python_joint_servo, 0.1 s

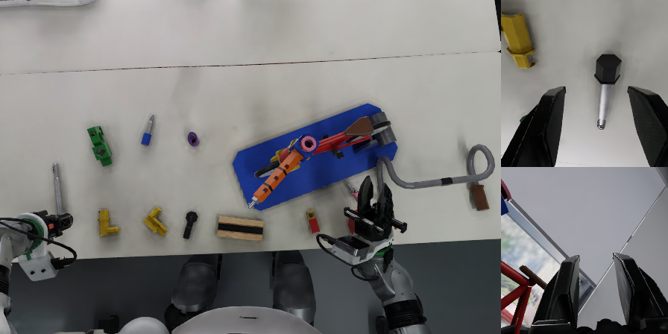R joints 9 -43 11 -5 -33 -30 -59, 249 -195 200, 72 15 67, -44 -65 62, 23. L joints -66 107 -88 10 77 -50 13, 181 375 54, 21 0 -98, -20 98 -4, 44. Camera 176 -7 862, 15 2 -99, 3 -100 -1
right.servo_j([0.152, -0.758, 0.198, -0.095, -0.570, -0.525, -1.038])
right.gripper.move(0.023)
left.servo_j([-1.150, 1.872, -1.543, 0.171, 1.340, -0.869, 0.220])
left.gripper.move(0.044)

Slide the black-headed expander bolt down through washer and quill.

right.gripper.move(0.024)
left.servo_j([-1.141, 1.875, -1.550, 0.184, 1.358, -0.889, 0.234])
